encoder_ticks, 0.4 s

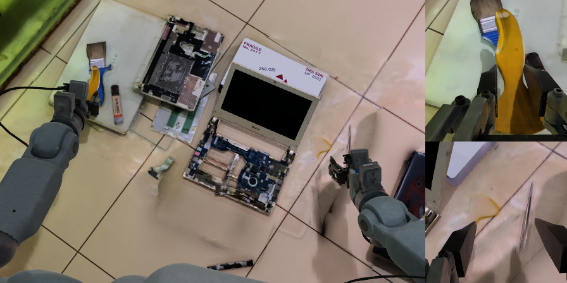R joints -21 39 -66 81 74 -1 17, 497 -242 93, 61 21 -76, 38 -93 4, 62. L joints 65 -50 -15 -74 -47 22 -7, 513 447 105, 68 8 -73, 11 -99 -1, 27. Camera 97 15 1467, 25 6 -97, 23 -97 0
1806,2492,1303,2970,2890,2034,2243,62,2785,1476,1874,1208,1518,2296,1968,27

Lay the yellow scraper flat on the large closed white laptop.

1761,2510,1350,2938,2943,2068,2282,62,2732,1428,1850,1299,1504,2282,1923,12
